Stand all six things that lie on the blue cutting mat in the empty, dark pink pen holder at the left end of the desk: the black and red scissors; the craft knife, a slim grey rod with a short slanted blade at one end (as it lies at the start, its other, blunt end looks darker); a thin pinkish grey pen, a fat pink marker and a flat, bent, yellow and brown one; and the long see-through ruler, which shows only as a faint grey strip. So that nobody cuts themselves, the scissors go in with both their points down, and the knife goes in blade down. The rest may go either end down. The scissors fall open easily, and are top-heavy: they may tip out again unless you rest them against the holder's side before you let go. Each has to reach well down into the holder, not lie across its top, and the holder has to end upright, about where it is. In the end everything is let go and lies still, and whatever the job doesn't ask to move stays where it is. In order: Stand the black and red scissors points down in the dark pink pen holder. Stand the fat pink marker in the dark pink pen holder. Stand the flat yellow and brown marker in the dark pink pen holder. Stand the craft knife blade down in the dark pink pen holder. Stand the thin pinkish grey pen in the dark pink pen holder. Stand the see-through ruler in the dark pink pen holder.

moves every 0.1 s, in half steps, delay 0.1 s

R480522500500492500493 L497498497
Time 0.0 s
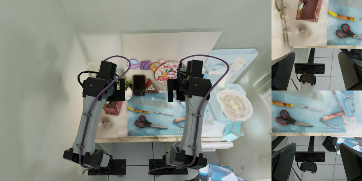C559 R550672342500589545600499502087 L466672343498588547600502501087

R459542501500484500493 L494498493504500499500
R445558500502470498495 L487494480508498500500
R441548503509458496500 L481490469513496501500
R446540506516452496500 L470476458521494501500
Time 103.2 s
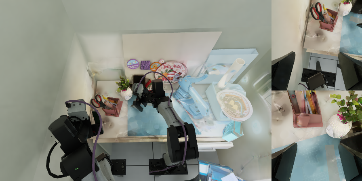C559 R493711362417547529528490595082 L444661310487556582599501516087

R586548470472496441500
R586556474470498439500
R586556474472498439500
R586552481474498438500
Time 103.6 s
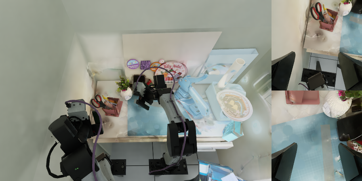C559 R504716364432569525525489596082 L444661310487556582599501516087

R585548487474498438500
R585546493474498438500
R583544496474498438500
R581544494474498438500
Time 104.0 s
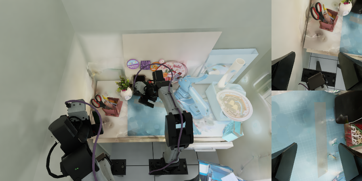C559 R514722369453585521522488597082 L444661310487556582599501516087

R577544495474498438500
R573544496474498438500
R569544495474498438500
R549530483477496452500
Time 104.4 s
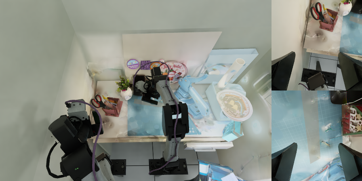C559 R523730375476596516521489597082 L444661310487556582599501516087

R539528475479496460500
R533526472480496466500
R530526477480496468500
R525528476481496471500
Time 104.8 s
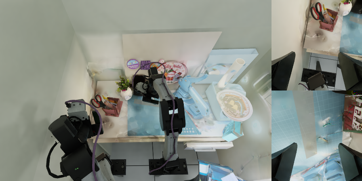C559 R527735376489599512520490598082 L444661310487556582599501516087

R521516473483496477500
R516510470486496483500
R512508471487496487500
R509514469487496487500
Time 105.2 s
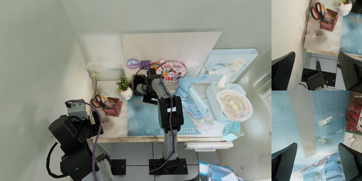C559 R529738376495599511519491598082 L444661310487556582599501516087

R507518466487496489500
R507524466487496489500
R508526461485496489500
R509520465485496489500
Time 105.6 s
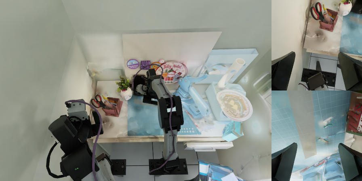C559 R529739376495599511519490598082 L444661310487556582599501516087

R507516468487496489500
R507514468487496489500
R507514466485496489500
R508514463485498489500
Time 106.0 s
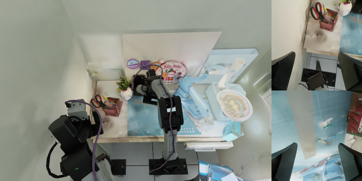C559 R529739376496599512519490598082 L444661310487556582599501516087

R508514463486498491500
R507512466486498491500
R506508472488498494500
R506502480491500496500
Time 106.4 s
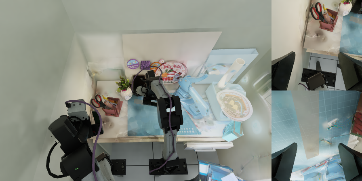C559 R529741374499600508517492598082 L444661310487556582599501516087

R505500485493500497500
R504500491
R501500496
hold
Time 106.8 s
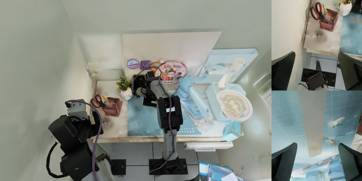C559 R530741372500600505517495598082 L444661310487556582599501516087

hold
hold
hold
R500506500498500500480
R500512500496500501480
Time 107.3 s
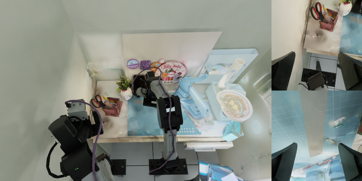C559 R530741372500600505517495598075 L444661310487556582599501516087

R500514500496500501487
R500512500496500501500
R500510502496500501500
R500510502
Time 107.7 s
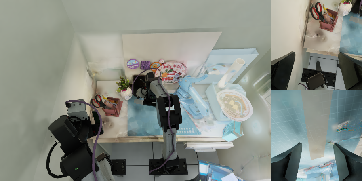C559 R530744371501600501517498598063 L444661310487556582599501516087

R500510502496500501500
R500510502
R500508502498500500500
R500510502
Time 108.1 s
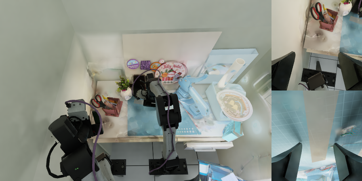C559 R530747370501600499517501598063 L444661310487556582599501516087

R500512502496500501500
R500514502
R500516500496500501500
R500500500500500500500
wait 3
R500504500
R500508500
R500508500
R500506500
R500506500
R500506500
R500506500
R500506500
R500506500
R500506500
R500506500
R500506500
R500506500
R500506500504500499500
R500506500504500499460
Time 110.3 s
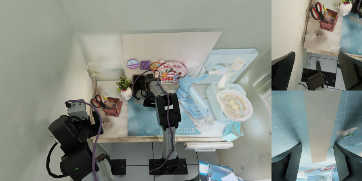C559 R530747369502600498517501599062 L444661310487556582599501516087

R500506500502500502460
R499502496501502504460
R498502498501502504462
R498502498501502504462
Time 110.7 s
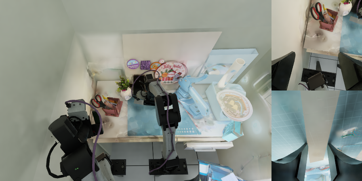C559 R530748370504600499516500599038 L444661310487556582599501516087

R498502498501502504462
R498488498
R498474498
R498452498
R498430498
R498432498
R497436507505502505490
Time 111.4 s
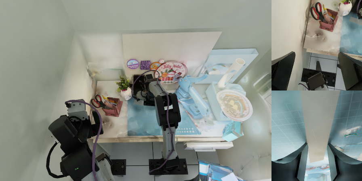C559 R531746368505600496516503599038 L444661310487556582599501516087

R496444509508502506490
R496446511508502506490
R495446513510502506490
R493446516510502506490
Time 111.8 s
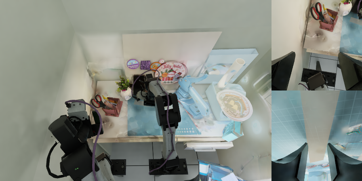C559 R531745367505600495516504599038 L444661310487556582599501516087

R493452516512502506490
R494462510510502506490
R495478503505500505490
R496494501
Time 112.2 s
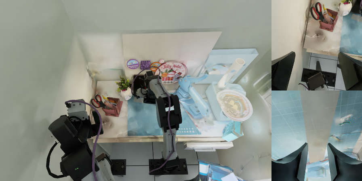C559 R530739369503600500516500599038 L444661310487556582599501516087

R498504500
R498506502
R500504502
R500504502
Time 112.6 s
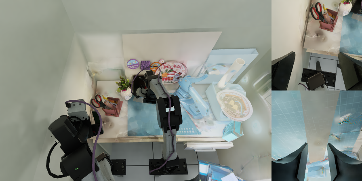C559 R530738369502600500516500599038 L444661310487556582599501516087

R500506502
R500506502
R500504502
R500504502
R500504502
R500504502
R500504502
R500504502
R500504502
R500504502
R500504500
R500494500503504514490
R498482500506506527490
R498462500511508541490
R497440503517510549490
R488416501520508553490
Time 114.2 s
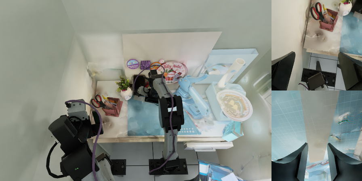C559 R531736370488599501521501598038 L444661310487556582599501516087

R482402500523508556490
R476400495519506557490
R473396490517506558490
R458390479517506558490
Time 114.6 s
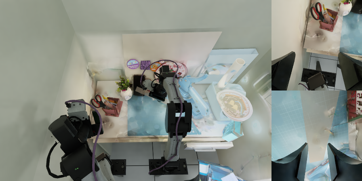C559 R531724371464593513528498596038 L444661310487556582599501516087

R443382474519506559490
R417376461519506559490
R400382449516506560490
R382396439511508559490
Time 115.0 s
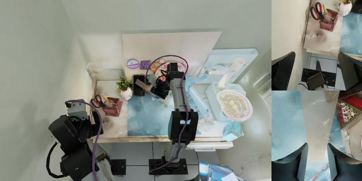C559 R524707368444579524531494595038 L444661310487556582599501516087

R370406443511510557490
R368420460512508553490
R380430476515508548490
R395438489514510544490
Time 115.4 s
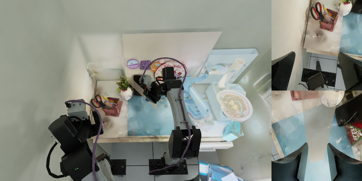C559 R507697359429564528536499593038 L444661310487556582599501516087

R426452498512508534490
R423450503514506534490
R415450505516506535490
R399452498519506539490
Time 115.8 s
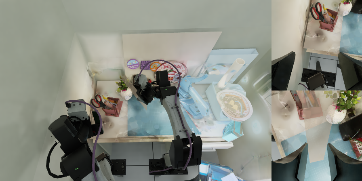C559 R496694358423554532540502592038 L444661310487556582599501516087

R420450500518506533490
R423448513522508534490
R421450522524512535490
R406458521523512538490
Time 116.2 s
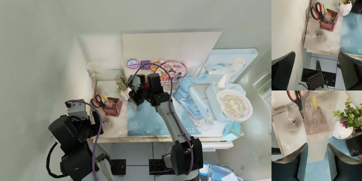C559 R483692357416543534540505592038 L444661310487556582599501516087

R428458518522512532490
R431450532522512526490
R429454539521512520490
R412466538516510515490
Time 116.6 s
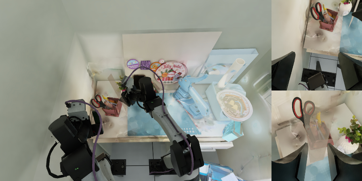C559 R471690357413533537541505591038 L444661310487556582599501516087

R430472536513510511490
R432460546515510511490
R430452553517512513490
R422452554517510513490
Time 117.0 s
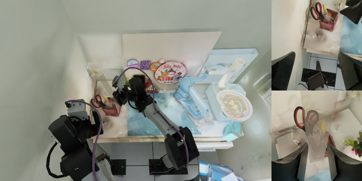C559 R460692360413533537540505591038 L444661310487556582599501516087

R423462548515508511490
R429464549513510511490
R444460543513510511490
R457460536513508511490
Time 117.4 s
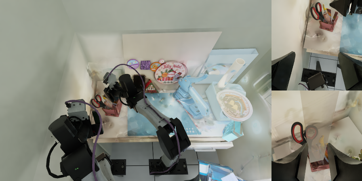C559 R450692365413533537541505591038 L444661310487556582599501516087

R475470526513508511490
R482480522513508511490
R496506517513506511490
R507532515513506511490
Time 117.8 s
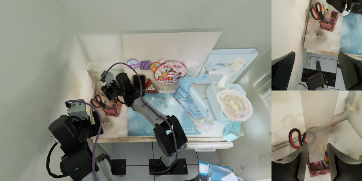C559 R448691367413531539542503591038 L444661310487556582599501516087

R523558511508506510490
R533566511508504508490
R524532517513504511490
R514522515515502513490
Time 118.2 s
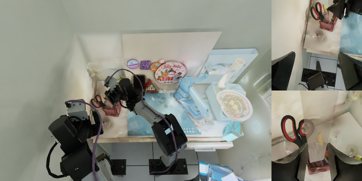C559 R453705367415534540544505589038 L444661310487556582599501516087

R502518508515498513490
R499522504515498511490
R503526505512498510490
R501518506513500511490
